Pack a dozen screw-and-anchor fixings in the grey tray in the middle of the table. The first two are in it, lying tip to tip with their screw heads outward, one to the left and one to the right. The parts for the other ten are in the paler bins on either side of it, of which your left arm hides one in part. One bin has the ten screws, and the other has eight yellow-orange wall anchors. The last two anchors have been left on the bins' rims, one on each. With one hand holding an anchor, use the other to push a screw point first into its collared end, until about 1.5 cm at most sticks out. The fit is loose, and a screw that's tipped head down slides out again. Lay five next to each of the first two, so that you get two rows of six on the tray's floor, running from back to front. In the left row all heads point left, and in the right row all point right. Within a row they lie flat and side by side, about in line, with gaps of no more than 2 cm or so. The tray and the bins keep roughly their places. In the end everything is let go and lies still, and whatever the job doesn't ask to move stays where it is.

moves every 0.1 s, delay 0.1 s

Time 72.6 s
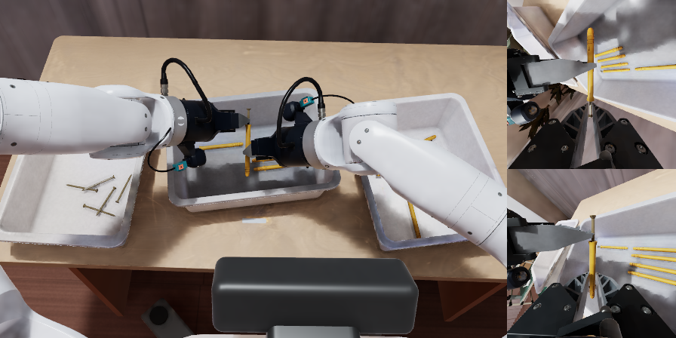C559 R495679367431564532572558539007e598638294 L496669379571555544430558542010e416577309

L500503497
L500503498
L500503498
L500502498
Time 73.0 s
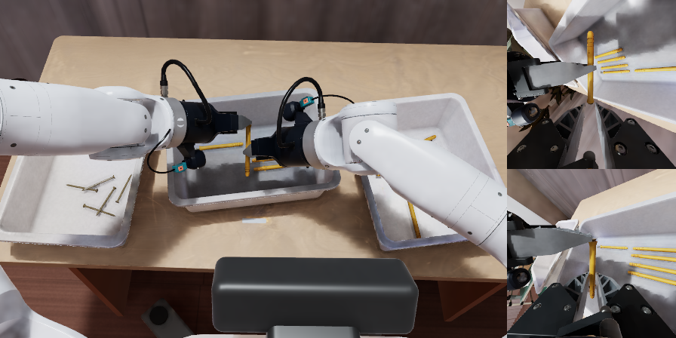C559 R495679367431565532572558539007e598638294 L496669379572555543430558542015e415577309

hold
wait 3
L493494495
L485488491
L471487490503503506500
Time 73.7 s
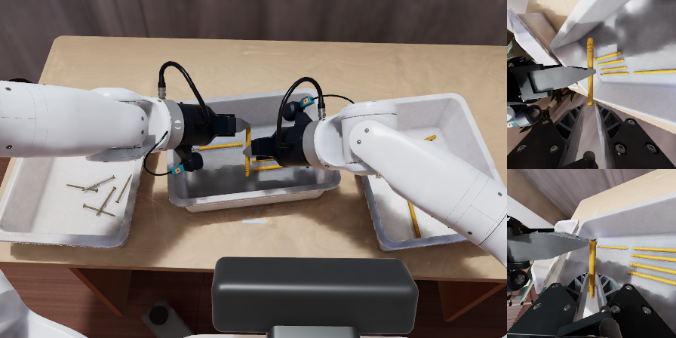C559 R495679367431565532572558539007e598638294 L495669377572555542430558542015e414576307

L462490488505506512500
R502502500495503500494 L452500491507512520500
R504505501489507499494 L446510493509518527500
R505509503482512498494 L442514495509521529500
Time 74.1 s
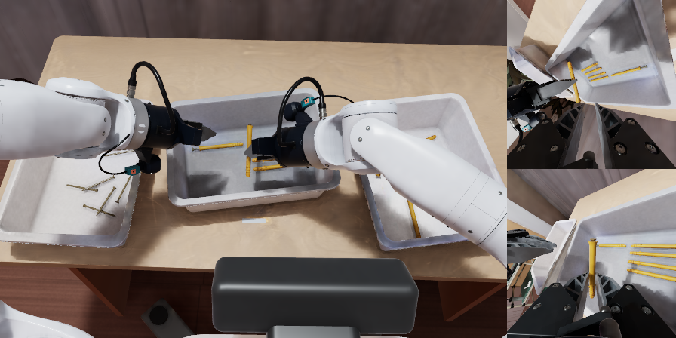C559 R496680367432567531573560533007e597638294 L478669372564568537427537558015e411568300

R505510503478516497494 L443515494508523528500
R506511504475521495494 L443517495506525527500e511490503
R507513504473524494494 L444519494504526526500e513493507
R507513505480528491494 L445520495502526524500
